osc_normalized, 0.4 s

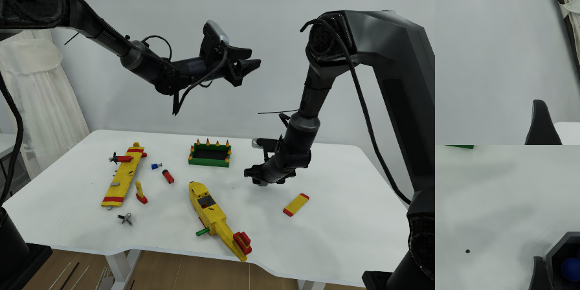R 382 -137 53, 58 18 -80, 20 -98 -8, 46. L 423 -77 398, 47 -87 11, -80 -48 -37, 40. Camera -175 -57 511, 85 9 -52, 11 -99 0

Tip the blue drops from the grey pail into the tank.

[-0.168, 0.223, 0.100, 0.091, 0.155, 0.036, 1.00, 0.000, 0.000, 0.000, 0.000, 0.000, 0.000, 0.19]
